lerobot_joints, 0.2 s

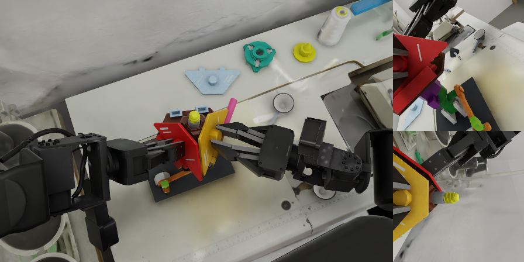R joints 14 -67 35 -137 -36 -6 -11, 320 -77 200, 67 72 -16, 73 -68 -1, 22. L joints 90 121 75 -123 -61 -29 -3, 335 14 209, 7 -81 -58, 62 49 -62, 22. Camera 148 47 799, 32 -14 -94, -39 -92 0
{"right_j1.pos": 13.8, "right_j2.pos": -66.7, "right_j3.pos": 34.8, "right_j4.pos": -136.6, "right_j5.pos": -36.2, "right_j6.pos": -5.6, "right_j7.pos": -10.6, "right_grip.pos": 21, "left_j1.pos": 89.7, "left_j2.pos": 121.2, "left_j3.pos": 75.4, "left_j4.pos": -122.6, "left_j5.pos": -60.9, "left_j6.pos": -29.0, "left_j7.pos": -2.9, "left_grip.pos": 21}

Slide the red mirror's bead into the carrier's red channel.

{"right_j1.pos": 13.8, "right_j2.pos": -66.7, "right_j3.pos": 34.8, "right_j4.pos": -136.6, "right_j5.pos": -36.2, "right_j6.pos": -5.6, "right_j7.pos": -10.6, "right_grip.pos": 0, "left_j1.pos": 89.4, "left_j2.pos": 121.2, "left_j3.pos": 75.5, "left_j4.pos": -122.1, "left_j5.pos": -60.9, "left_j6.pos": -29.2, "left_j7.pos": -2.9, "left_grip.pos": 0}
